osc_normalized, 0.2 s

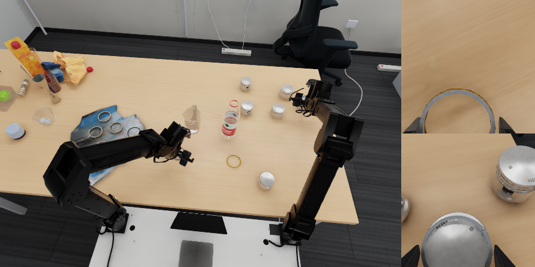R 570 -446 53, 72 -18 -66, -24 -97 0, 56. L 264 113 48, 38 -18 -91, -42 -91 0, 58. Camera -158 1 867, 54 3 -84, 6 -100 1

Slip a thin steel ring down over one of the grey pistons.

[0.009, -0.002, -0.005, 0.002, 0.030, 0.001, -0.04, 0.000, 0.000, 0.000, 0.000, 0.000, 0.000, -0.03]
